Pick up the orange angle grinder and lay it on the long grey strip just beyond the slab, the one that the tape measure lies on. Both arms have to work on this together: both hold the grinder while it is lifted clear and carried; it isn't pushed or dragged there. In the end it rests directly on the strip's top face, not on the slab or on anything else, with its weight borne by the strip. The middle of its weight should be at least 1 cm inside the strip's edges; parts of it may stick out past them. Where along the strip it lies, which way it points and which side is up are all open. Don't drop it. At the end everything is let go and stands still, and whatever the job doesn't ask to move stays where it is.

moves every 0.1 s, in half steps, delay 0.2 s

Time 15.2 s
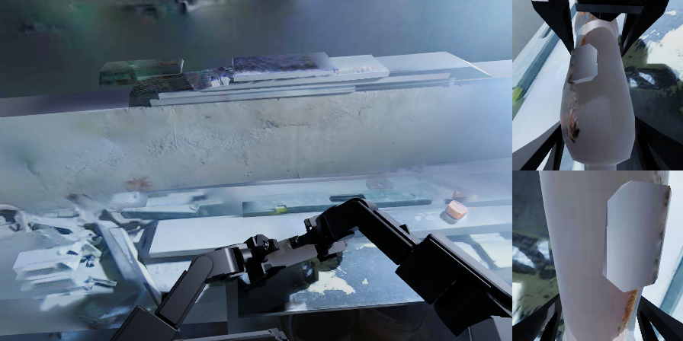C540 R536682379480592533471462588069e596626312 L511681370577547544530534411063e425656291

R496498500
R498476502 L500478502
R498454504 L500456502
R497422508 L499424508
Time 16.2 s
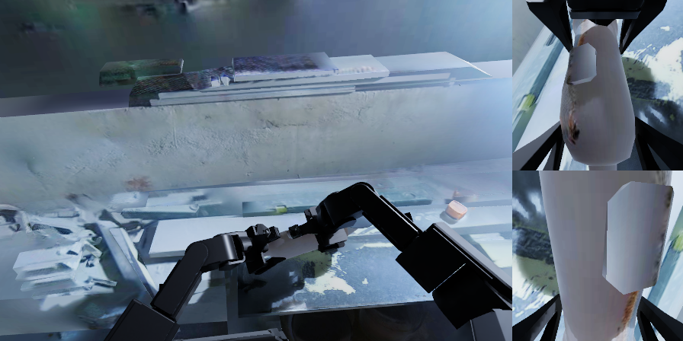C540 R536673378481594529472467590069e596622314 L511671370575551541528532409063e426654293

R497462512508496503490 L501468508507500495490
R497460514510498503490 L501468508507500495490
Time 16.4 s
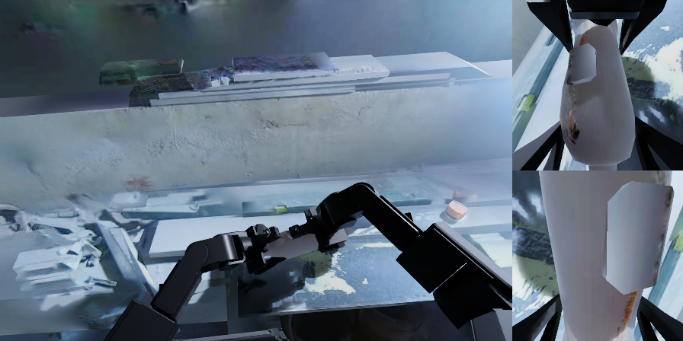C540 R536673378481594529472467590069e597622314 L511672369575551541528532409063e426654293

R497460514510498501490 L501468506507500493490
R497460512510498503490 L501468508507500493490
R488448517510500503490 L495456514505502494490
R482438522508502503490 L486444521505504494490
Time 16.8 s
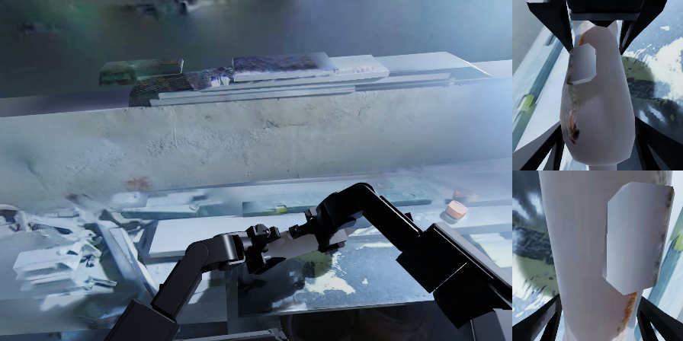C540 R536673378481594529472467590069e597622314 L511672370575551541528532409063e426654293

R466434543510504503490 L467440549507506495490
R454436564512508503490 L451442570509510495490
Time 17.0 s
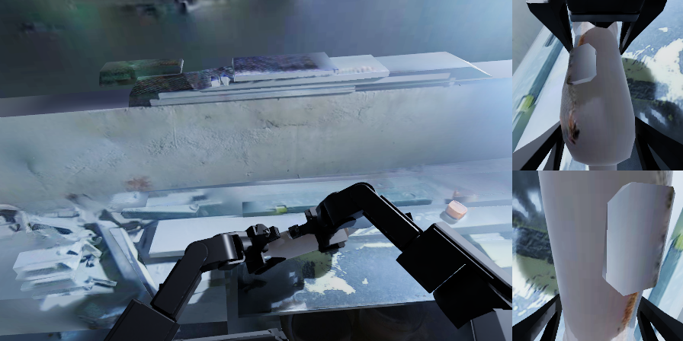C540 R536672378482594528472467590069e597622314 L511671369576551540527531409063e426654293

R457448550510504505490 L460452556506506497490
R460460544508504505490 L465464553504506496490
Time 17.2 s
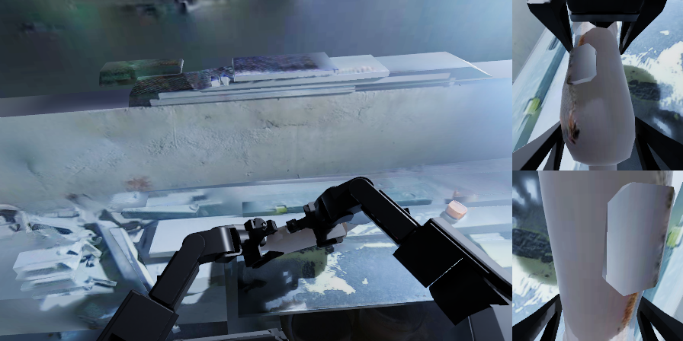C540 R534669381483594529475467591069e594621316 L509668373578550538524531408063e424650297

R461466550508508503490e463474535 L464478557503510494490
R459466552508508501490e458474536 L458476564504506498490
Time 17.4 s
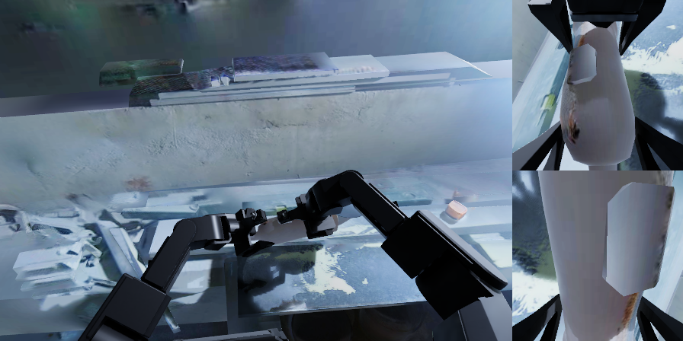C540 R530667385483594530478466592069e590620320 L505666378579550536521532408063e422645302

R452456558510506501490 L457466566506506499490
R452460560510508503490 L455472566504508496490
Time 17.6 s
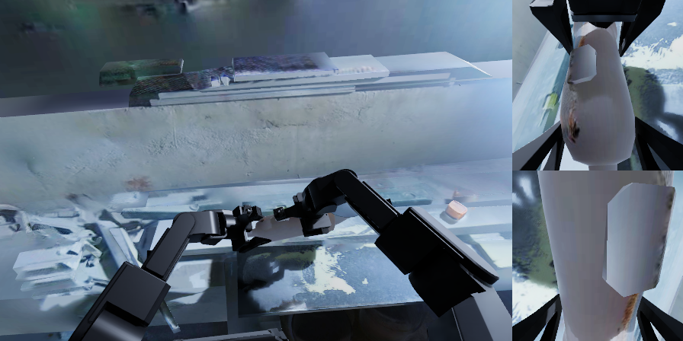C540 R528669387484594530481467593069e588620321 L503667381580550532518531407063e421642305

R457472550506506505490 L458480562502506498490
R466478541506504503490 L467488551502504498490
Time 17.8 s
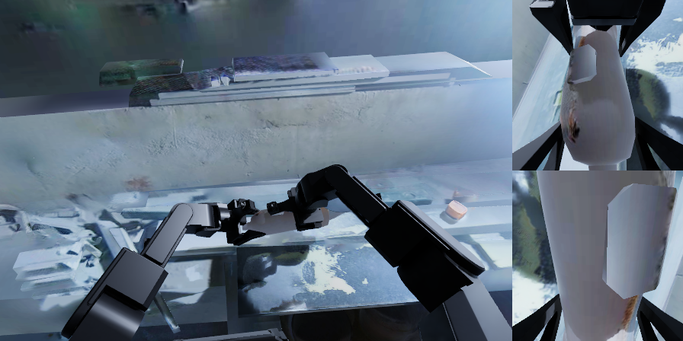C540 R524668393486594532485466593069e582618325 L498667388582549530515533407063e421634311

R483488531508502501490 L483504533
R490500523508500501490 L492514523
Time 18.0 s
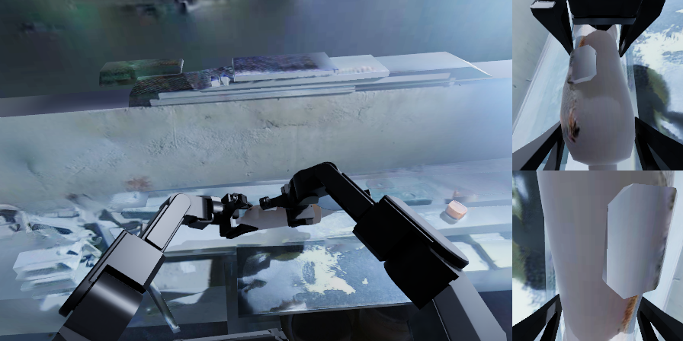C540 R520669396485594532487466593069e578617327 L495667391582550528512532406063e421628315

R492506515508498501490 L496520516
R493512511 L495520514
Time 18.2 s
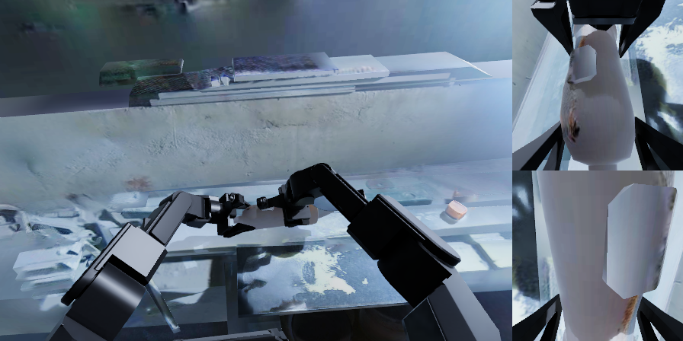C540 R519672398486593533489466593069e575617328 L493670394583549526511533406063e423623317

R491496509 L493506511
R491490509 L493502509
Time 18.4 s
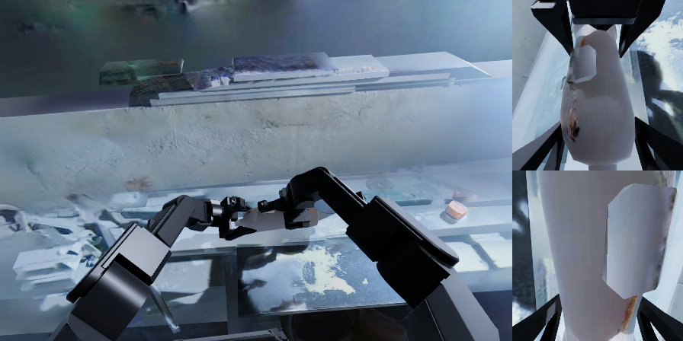C540 R519676398486593533489465593069e574618328 L493674394583549527511533406063e425623318

R491488511508498501490 L491502511
R493492507506498501490 L495506508
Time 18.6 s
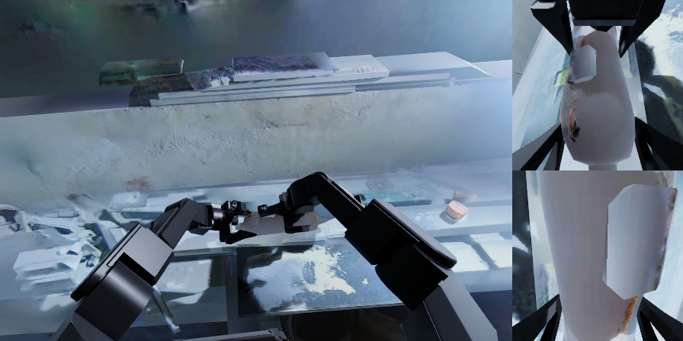C540 R519679398486594532489466593069e574619328 L493677394583549526510532406063e426623319

R493488507 L495502506
R493484507506498501490 L495500506
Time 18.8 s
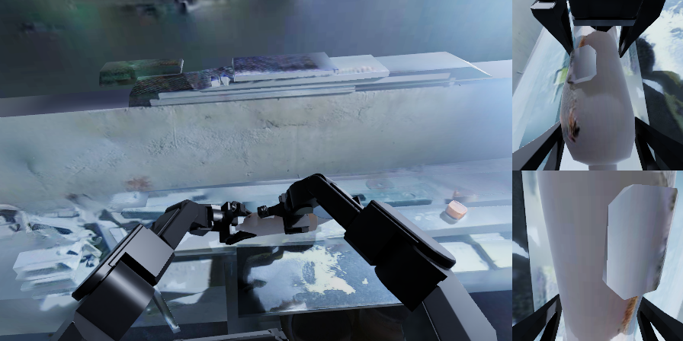C540 R519680398486593533489466593069e573619328 L493679394583549526510533406063e427623319

R493488505 L496504504
R494494503 L496508502
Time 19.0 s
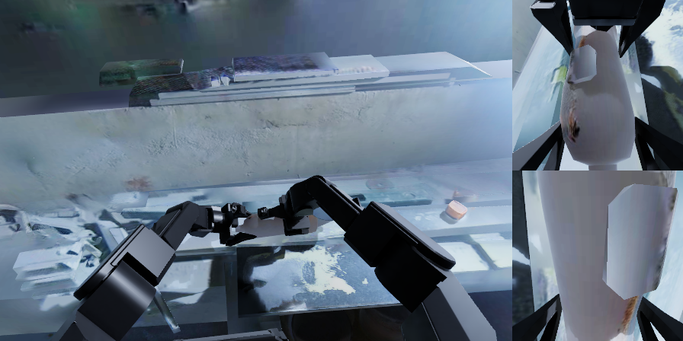C540 R519681398486593533489466593069e573620328 L493679394583549526510533406063e427623319

R494498501 L496510502
R496502502 L496514500
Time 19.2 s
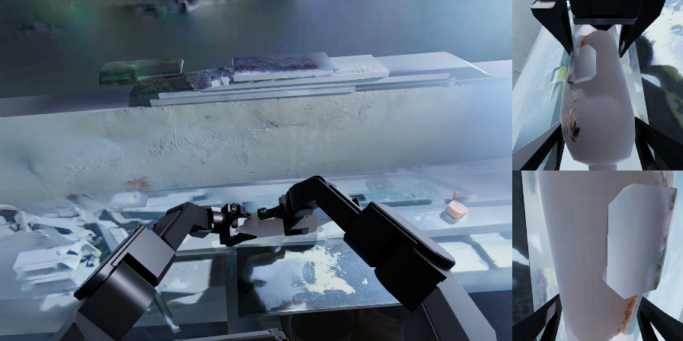C540 R519681398487593533488465593069e573620328 L493680394583548527511533406063e428623319

R496504502 L498514500
L498510500
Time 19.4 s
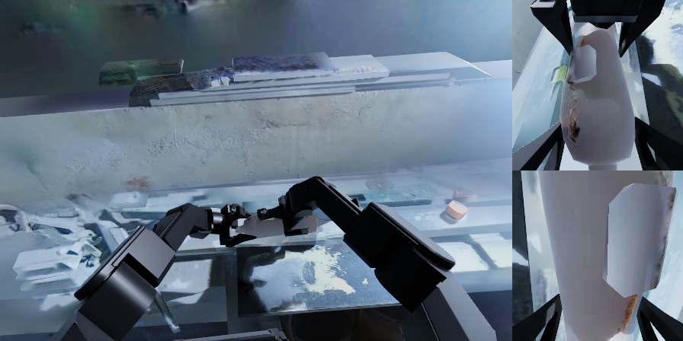C540 R519681398487593534488465593069e573620327 L493680394584548527511534406063e428624319

L500506500
L500506500
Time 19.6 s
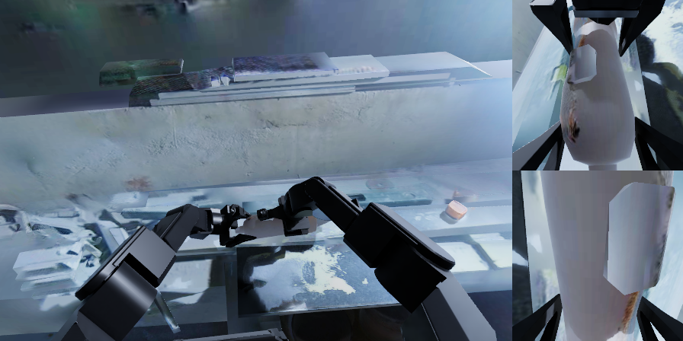C540 R519681398487593534488464593069e573620327 L493681394584547527511534407063e428624319

R498498504 L500504498
R498498504 L500504500
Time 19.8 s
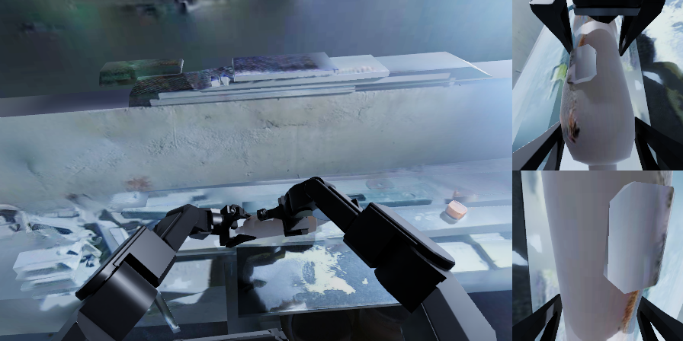C540 R519682398487593534488464592069e573620327 L493681394584547527511534407063e428624319

R498498504 L500504500
L500504500
L500506498
R500498504502502502524 L500504498498498500530
R498498504502502502524 L500504500498498500530
R498498502502500502521 L500504498500500498526
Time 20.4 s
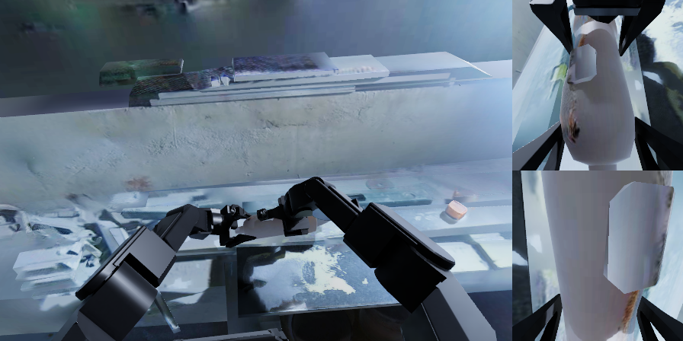C540 R519682398487593534488464592070e573620327 L493681394584548527511534407064e428624319

R498500496500498500505 L502502498498500498507
L500504498
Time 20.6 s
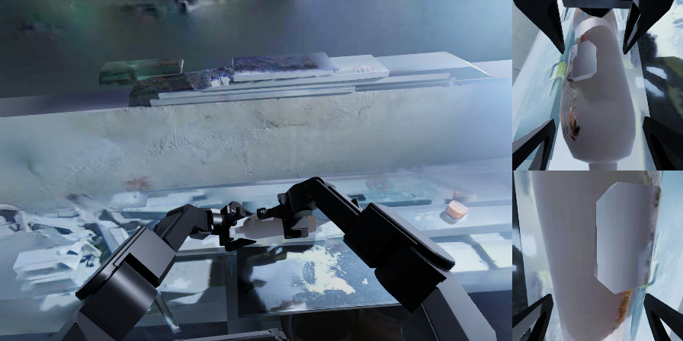C540 R518681399486592536489463592089e573620327 L493681394583548528511534407088e428624319

hold
hold
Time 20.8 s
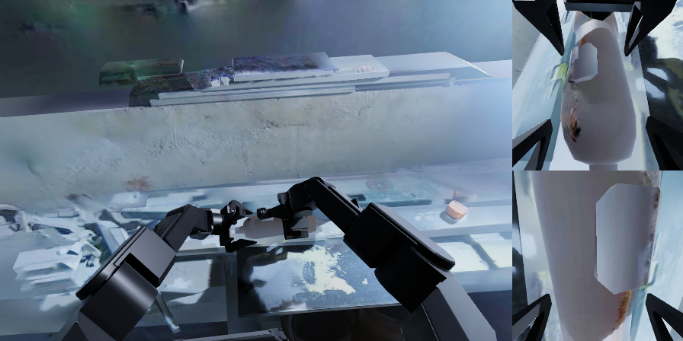C540 R518681399486592536489463592091e573620327 L493681394584547528512534407091e428624319

hold
hold
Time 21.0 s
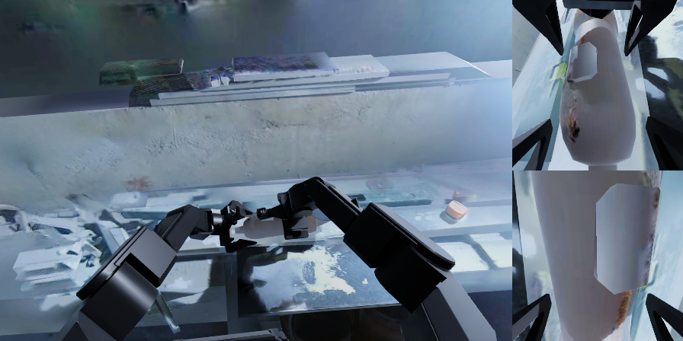C540 R518681399486592536489463592092e573620327 L493681394584548528512534407091e428624319

R499488494 L494490495
R501476490 L491480491
R504450480 L486444483505500494500
R514430475 L460436472
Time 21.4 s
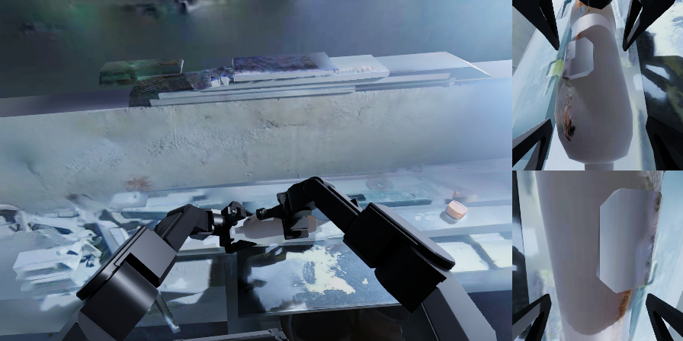C540 R518680398487592536487463592092e574620327 L494681393583550527511533406091e428624318

R517418471 L451424465
R513414469 L459414466504500496500
